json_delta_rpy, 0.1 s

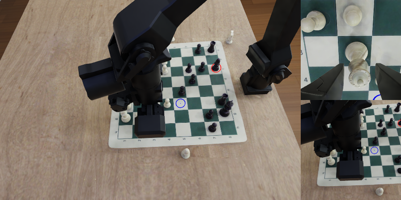R 291 82 48, -4 -1 -100, -1 -100 1, 28. Camera 271 289 475, 6 -48 -88, -100 2 -7

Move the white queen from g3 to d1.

{"arm": {"position": {"x": -0.6, "y": -0.3, "z": -0.7}, "rotation": {"roll": 0.1, "pitch": 0.1, "yaw": 0.0}, "grip": 0.11}}
